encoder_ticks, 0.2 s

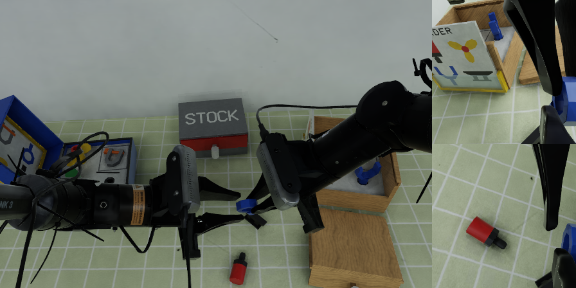R joints 26 107 -72 49 51 -114, 320 -7 123, 1 64 -77, 94 25 22, 13. L joints -13 109 -47 81 -59 -17, 317 31 115, 19 -91 -37, -96 -8 -28, 27. Camera 24 42 581, 67 2 -74, -1 -100 -4
2342,3269,1231,2605,2623,749,13,1897,3283,1512,2965,1375,1856,27

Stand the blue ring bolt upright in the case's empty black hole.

2342,3269,1231,2605,2623,749,9,1879,3292,1504,2945,1394,1864,27
